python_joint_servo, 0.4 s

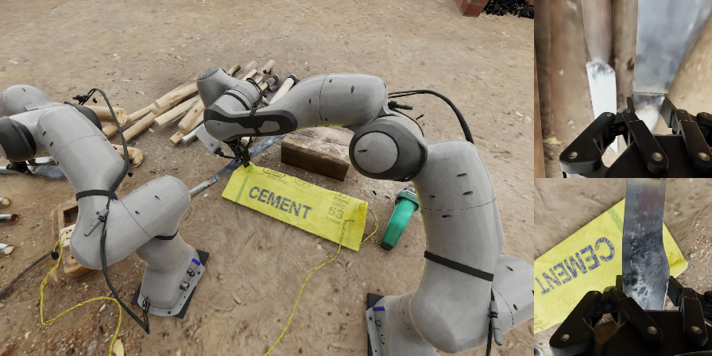R joints 35 51 37 -70 -34 100 115, 383 235 137, -1 -21 -98, 67 72 -16, 61. L joints 58 64 23 -65 -19 135 -27, 220 1126 11, -5 20 -98, -97 -26 0, 41. Camera -175 10 844, 57 13 -81, 24 -97 1
right.servo_j([0.607, 0.891, 0.650, -1.229, -0.587, 1.745, 2.000])
right.gripper.move(0.061)
left.servo_j([1.010, 1.123, 0.407, -1.129, -0.336, 2.355, -0.467])
left.gripper.move(0.041)

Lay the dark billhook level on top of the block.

right.servo_j([0.607, 0.891, 0.650, -1.229, -0.588, 1.746, 2.000])
right.gripper.move(0.021)
left.servo_j([1.011, 1.126, 0.406, -1.128, -0.336, 2.357, -0.465])
left.gripper.move(0.053)
